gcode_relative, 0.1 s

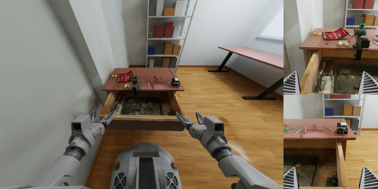R 346 -261 79, 93 -1 -36, -1 -100 0, 119. L 352 259 98, 95 0 -33, 0 -100 1, 119. Base. Camera 54 24 512, 74 0 -67, 0 -100 -1

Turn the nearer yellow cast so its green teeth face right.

T2 G91 G1 X0.0 Y0.0 Z0.0 A0.0 B0.0 C0.0 S118.6
M100 (base) 4.4 -2.7 0.0
